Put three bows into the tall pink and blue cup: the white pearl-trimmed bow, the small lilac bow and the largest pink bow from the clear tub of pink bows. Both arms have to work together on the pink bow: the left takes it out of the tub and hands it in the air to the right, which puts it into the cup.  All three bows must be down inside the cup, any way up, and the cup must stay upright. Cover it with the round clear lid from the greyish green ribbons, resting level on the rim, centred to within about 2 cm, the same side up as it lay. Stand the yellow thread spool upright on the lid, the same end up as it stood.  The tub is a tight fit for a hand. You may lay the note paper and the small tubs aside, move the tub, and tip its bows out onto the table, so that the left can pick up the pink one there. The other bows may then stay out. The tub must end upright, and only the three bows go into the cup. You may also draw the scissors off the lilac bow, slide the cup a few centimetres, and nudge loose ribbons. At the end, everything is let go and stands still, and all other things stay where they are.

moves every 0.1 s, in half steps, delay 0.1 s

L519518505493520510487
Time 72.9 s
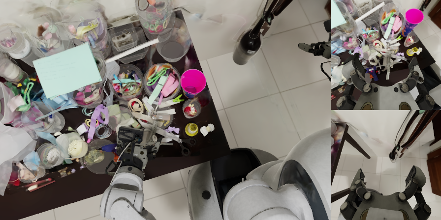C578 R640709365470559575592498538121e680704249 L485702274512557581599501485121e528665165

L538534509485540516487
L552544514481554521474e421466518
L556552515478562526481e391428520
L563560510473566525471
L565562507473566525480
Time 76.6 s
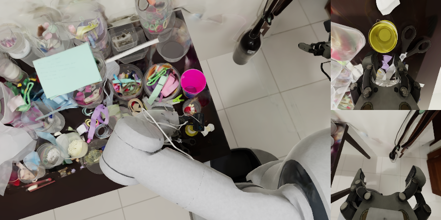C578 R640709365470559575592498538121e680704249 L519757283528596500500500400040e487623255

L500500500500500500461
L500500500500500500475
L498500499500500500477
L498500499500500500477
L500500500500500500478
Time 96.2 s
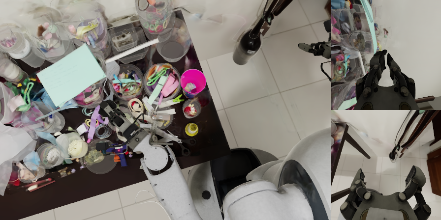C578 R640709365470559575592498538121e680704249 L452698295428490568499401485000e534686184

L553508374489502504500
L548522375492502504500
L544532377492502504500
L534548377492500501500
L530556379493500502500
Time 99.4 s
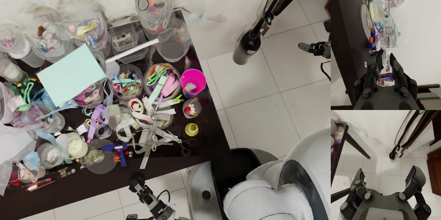C578 R640709365470559575592498538121e680704249 L473735233430497572502400498015e568680175

L499404547504494498500
L500422583505490494510
L501432604506488492510
L500438621509490494512e499512512
L495442625509488494508e476522509
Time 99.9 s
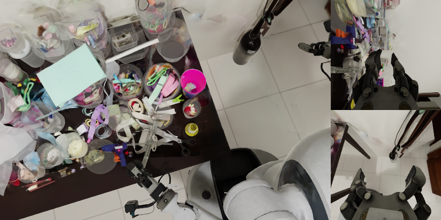C578 R640709365470559575592498538121e680704249 L472715251424499565497400496026e580677178

L493456631508492493510
L485460632508492493506
L472472629508494493500e441564558
L466476630508494496500e425564566
L460492631505496496500
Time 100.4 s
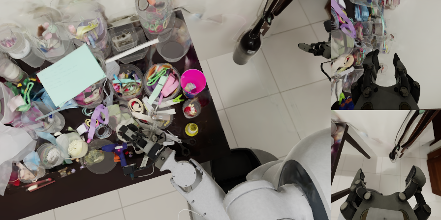C578 R640709365470559575592498538121e680704249 L466706281418502557492401491036e570688188

L455500632505496496500
L448504627504496498500
L450502628504496498500
L459502602
L472500579504500498500
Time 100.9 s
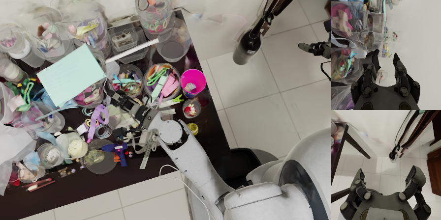C578 R640709365470559575592498538121e680704249 L454707312416502554490401488036e555700212

L485502539
L496498515
hold
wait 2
L479504517
L457508530
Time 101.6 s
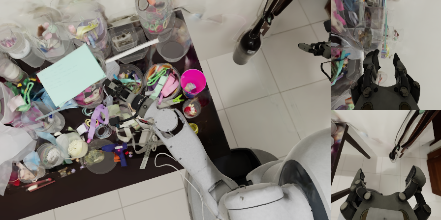C578 R640709365470559575592498538121e680704249 L450708320416502554489401487036e549700222

L446504534
L449504534
L471502521500500500464
L491500506500500500464
L500500500500500500478
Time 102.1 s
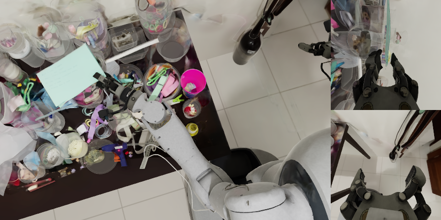C578 R640709365470559575592498538121e680704249 L441709326416502554489401487013e542700229

hold
hold
hold
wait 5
L501482498499502502500
L501460496498506503500
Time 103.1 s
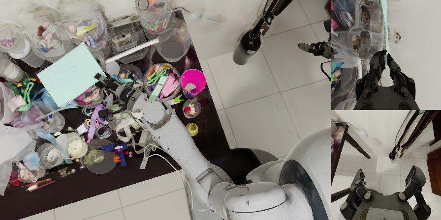C578 R640709365470559575592498538121e680704249 L441708326416503554489401488001e542700228

L501440488498510506500
L501430483497512508500
L500430480497510510500
L500430480497510510500
L501460488498506506500
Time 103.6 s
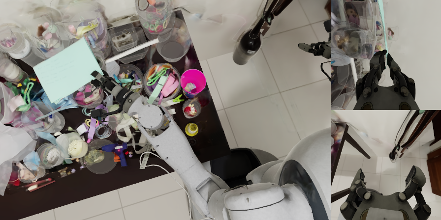C578 R640709365470559575592498538121e680704249 L442695324421501561493401492000e540700222

L498482493
L501498498
L500496500
L500496500
L500496500
L500496500
hold
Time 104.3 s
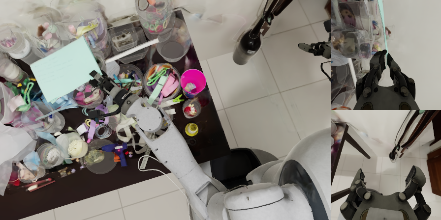C578 R640709365470559575592498538121e680704249 L442691322422500563495400493000e540699218

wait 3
L515500464500502503500
L530502425499504504500
L541512390495506506500
L548512375494506508500
L548516368494506508500
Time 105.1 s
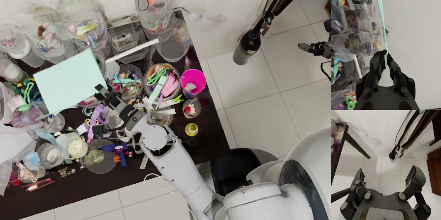C578 R640709365470559575592498538121e680704249 L449691307425496566499400493000e547697204

L548518368495506506500
L544528367494504505500
L541536370494502505500
L536548371493502502500e565438434
L532558373493502502500
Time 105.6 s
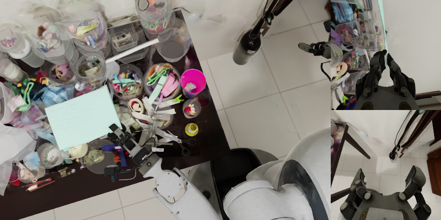C578 R640709365470559575592498538121e680704249 L461695275429492570506400495000e562684179

L527568372493500502500
L528574375
L525576378496500499500
L524576383496502502500e495468471
L518592403e481494488
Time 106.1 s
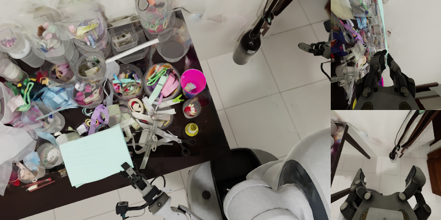C578 R640709365470559575592498538121e680704249 L469710245431491572509401496000e570674170

L515606428
L508620463
L504630485
L500608500e470568565
L498582503e496566580
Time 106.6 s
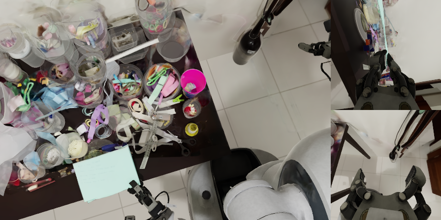C578 R640709365470559575592498538121e680704249 L472738232432492573510400498000e563680174

L493554500
L492542497
L495522496500498500516
L497508498500498500516
L498502499500500500512
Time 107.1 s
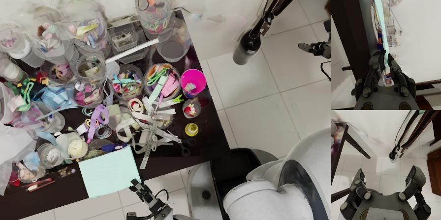C578 R640709365470559575592498538121e680704249 L472749232432492572510400499014e562691188

L500502500
hold
hold
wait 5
L520506480
L539510459
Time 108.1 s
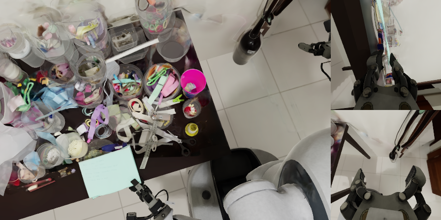C578 R640709365470559575592498538121e680704249 L473749232432492573510400498016e563691189

L539504449497496500500
L531490456495498504500
L519440479485508513500
L503398492474516521500
L491384526466522532505
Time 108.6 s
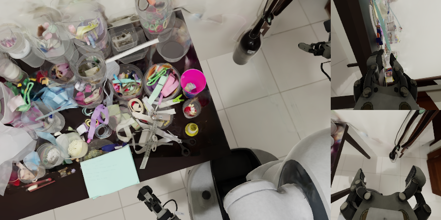C578 R640709365470559575592498538121e680704249 L480740225437495577517402508016e572689190

L486398552460526535505
L479410580456530537509
L474416591454530540507
L472420599456530542511
L471420604456532542508e457498470
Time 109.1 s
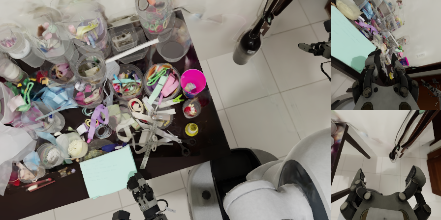C578 R640709365470559575592498538121e680704249 L475719244458514590552422536029e574686187

L471426611460530540505e440500464
L479440617458532538500
L476448623460530535500
L474448629464528533500
L475450632464528533500
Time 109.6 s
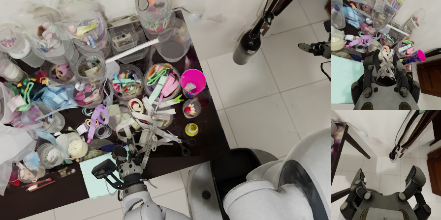C578 R640709365470559575592498538121e680704249 L468707269472536589579455543033e558688185

L474450629464530533500
L473452631466530532500
L472456629466528532500
L473474628470524530500
L468490627472522527500e370458577
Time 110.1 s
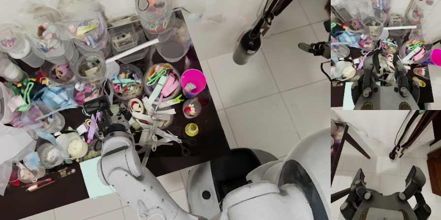C578 R640709365470559575592498538121e680704249 L460698301479557579595492531033e524689197

L468518624474518521500e390454585
L462530622477516520500
L465540622479516517500
L463538620482514517500
L470528595485512513500
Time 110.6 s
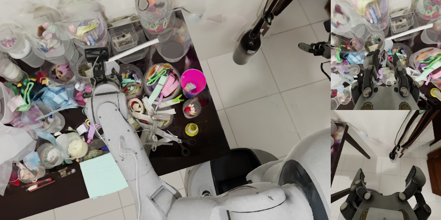C578 R640709365470559575592498538121e680704249 L451704332478569569598514516033e500680219

L480520573488508509500
L486506537495504506500
L500500513
hold
hold
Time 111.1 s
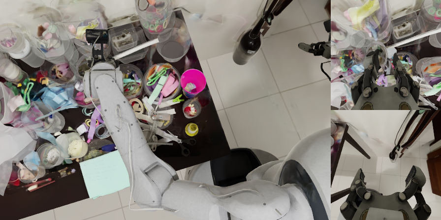C578 R640709365470559575592498538121e680704249 L447708344478572566597521511033e497675234

L495528504
L491554506
L491562508
L492552514
L494528511498500499467
L500510503498500499467
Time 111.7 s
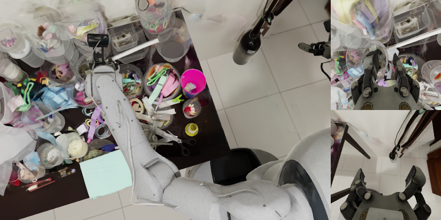C578 R640709365470559575592498538121e680704249 L445719346477572565597521510020e498676236

L502500501500500500481
L502502501500500500491
L502500501500500500491
L502500501500500500491
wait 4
L500476500
L500454500
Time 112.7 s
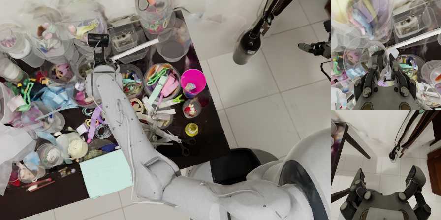C578 R640709365470559575592498538121e680704249 L446719346478573564597521510010e498676237

L497434500
L498430499
L509420489
L516410479
L524428448502492497491
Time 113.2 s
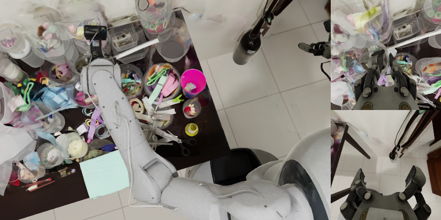C578 R640709365470559575592498538121e680704249 L448701344478573565597520510010e497675233

L531448420500486493491
L539470394497482490491
L541476378497478490491
L541482370497476488491e512502389
L540484372497474488491e513492387
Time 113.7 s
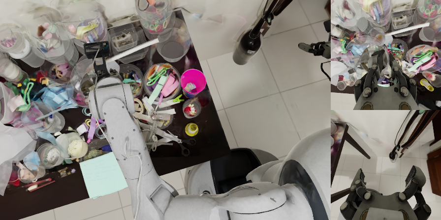C578 R640709365470559575592498538121e680704249 L457692321475576560596511526010e499678217

L521494367494472488491
L508502368495470486491
L485512368496466482491e540494412
L471518370496464482491e534482413
L460522364493460482491
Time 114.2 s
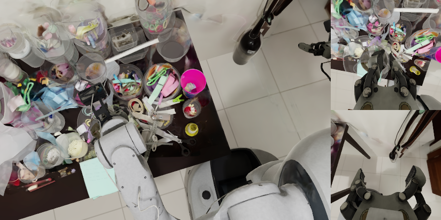C578 R640709365470559575592498538121e680704249 L460693288471582550586499551010e507678194

L465524365495460481491
L461522367496460482491
L459524366495460481491e531460430
L443530383493464482491e512458449
L427532401494468485491
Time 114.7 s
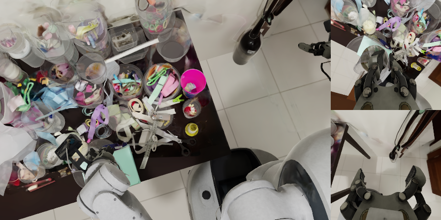C578 R640709365470559575592498538121e680704249 L450699255472589536562488578010e514672178

L404538434495472486491
L386542458497474488491e439454514
L377544474499476489491e423440524
L376548468496478489491
L382550473496480489491
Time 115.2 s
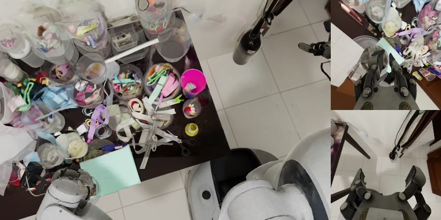C578 R640709365470559575592498538121e680704249 L424710241475593527540485591010e503662180

L387550479497480490491
L415572486499484492491e441462568
L443594489499488494491e458480568
L474592488495494496491
L493574500
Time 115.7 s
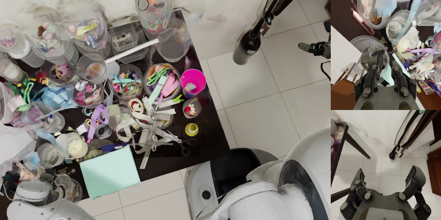C578 R640709365470559575592498538121e680704249 L402729237478595522526484595010e489655196

L498534506
L499510502
L496496502
L497496500
L497496500
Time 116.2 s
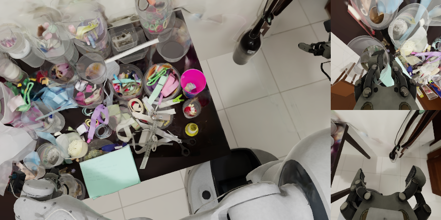C578 R640709365470559575592498538121e680704249 L402736237479595521525484595010e488657200

L497496500
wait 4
L500504500
L500508500
L500512500
L500512500
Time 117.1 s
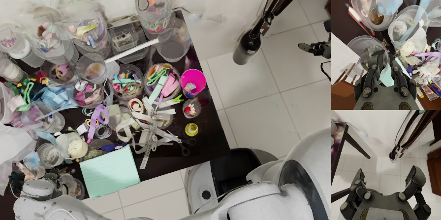C578 R640709365470559575592498538121e680704249 L401736237478595522526484595010e488657201

L502512501
L503512500
L503514500
L501510498
L501510498
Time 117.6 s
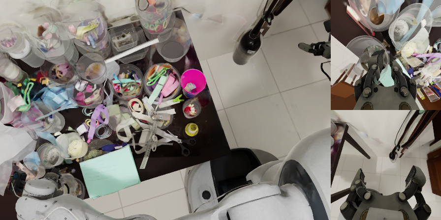C578 R640709365470559575592498538121e680704249 L401738237478595522526484595010e488658202

L500500500
L500500500
hold
hold
L501502498500500500516
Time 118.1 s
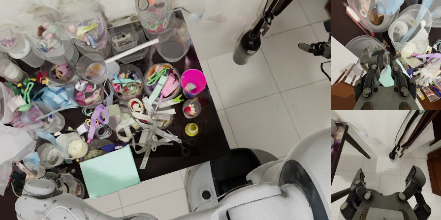C578 R640709365470559575592498538121e680704249 L401738238478595522526484595010e488658203

L501502498500500500516
L500502500500500500512
hold
hold
hold
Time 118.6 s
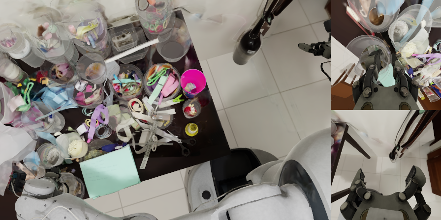C578 R640709365470559575592498538121e680704249 L401739238478595522526484595024e488658202

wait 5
L497470498
L493440492
L496424499504502505500
L504430505505502506500
L544446534513506515500
L579456565523508525500
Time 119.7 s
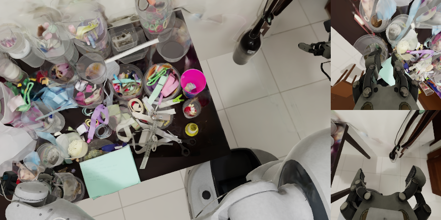C578 R640709365470559575592498538121e680704249 L402725239475593525527482594024e491656194

L603460573528512529500
L605456580530512530500
L604456582530512530500
L605458583530512530500
L602462583528510529500
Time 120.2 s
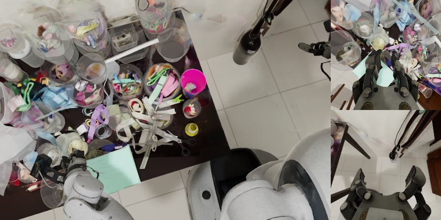C578 R640709365470559575592498538121e680704249 L426714259455574550543469585024e514670177

L603464586529510527500
L586474588523504523500
L568484592518500519500
L542496600509496514500
L523512601504490508500
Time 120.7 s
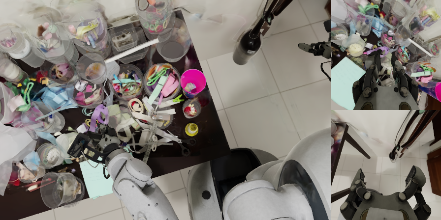C578 R640709365470559575592498538121e680704249 L446708283440550563552465578024e527681181

L496522610498484503500
L475534612491480498500
L456538620488476496500
L445544619485472493500e450524671
L442544619485472493500e468512687
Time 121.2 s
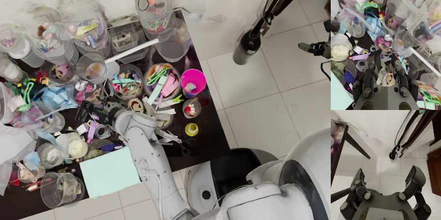C578 R640709365470559575592498538121e680704249 L439717306430555546536471589024e517688205

L443544620486470492500
L456536597488476493500
L466522574491482496500
L482510537495490496500e513484575
L497502513e515498529
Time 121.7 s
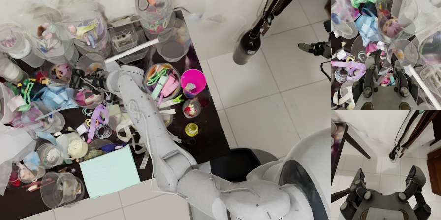C578 R640709365470559575592498538121e680704249 L427726329425562524516481597024e512686243

hold
hold
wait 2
L492518504
L487538510
L487544510
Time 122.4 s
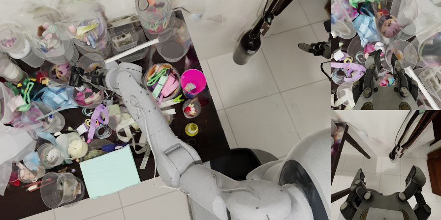C578 R640709365470559575592498538121e680704249 L426729330425562523515481597024e514685247

L487538510
L487532507e512490534
L487530507e510488533
L495518504501498498477
L499504502501498498477
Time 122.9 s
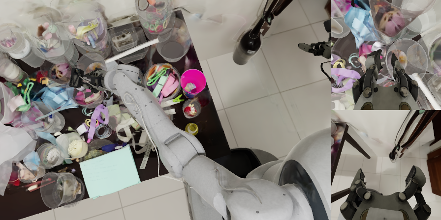C578 R640709365470559575592498538121e680704249 L423737332426563523515481597018e516683255

L502500501500500500488
hold
hold
hold
hold
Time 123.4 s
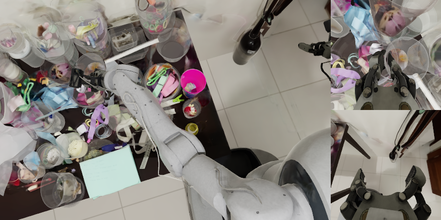C578 R640709365470559575592498538121e680704249 L423738332426563523514481597005e516683255

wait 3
L497498488
L494498475
L491482478
L493468490
L495454504
L496452505
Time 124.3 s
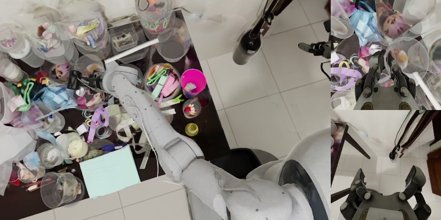C578 R640709365470559575592498538121e680704249 L423734330426563523514481597005e516684251

L498450506e504500505
L496450505e507500508
L500452507
L498450509
L497448508
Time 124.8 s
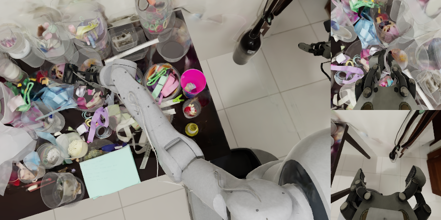C578 R640709365470559575592498538121e680704249 L423723331426563523514481597005e516684252

L497448508
L497450508e509496517
L497452508e513496523
L501474506
L498488503
